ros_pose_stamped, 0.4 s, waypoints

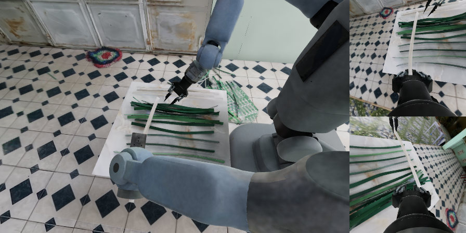R 554 -89 91, 58 19 -80, 78 -42 46, 29. L 621 243 88, 23 -33 -91, -97 -10 -21, 17. Camera 448 457 722, 7 -59 -80, -99 -13 0
right_pose: {position: {x: 0.5545, y: -0.0893, z: 0.0906}, orientation: {x: 0.785, y: 0.530, z: 0.308, w: 0.086}}
right_gripper: {position: 0.0293}
left_pose: {position: {x: 0.6209, y: 0.2429, z: 0.0876}, orientation: {x: 0.715, y: -0.668, z: 0.202, w: 0.043}}
left_gripper: {position: 0.0169}

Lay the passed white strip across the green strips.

right_pose: {position: {x: 0.4827, y: -0.1579, z: 0.0866}, orientation: {x: 0.904, y: 0.331, z: 0.265, w: 0.050}}
right_gripper: {position: 0.0296}
left_pose: {position: {x: 0.6711, y: 0.2317, z: 0.0526}, orientation: {x: 0.716, y: -0.652, z: 0.239, w: 0.078}}
left_gripper: {position: 0.0000}
